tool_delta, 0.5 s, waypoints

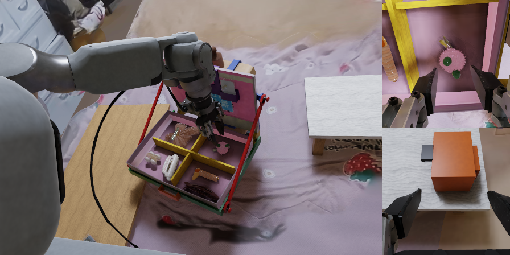R 582 681 484, 13 70 70, 98 0 -19, 77. L -67 677 546, 13 99 -8, 51 0 86, 37. Camera 860, -16 74 66, 98 22 0

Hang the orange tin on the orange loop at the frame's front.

R496499548500499500496 L500500500500500500501
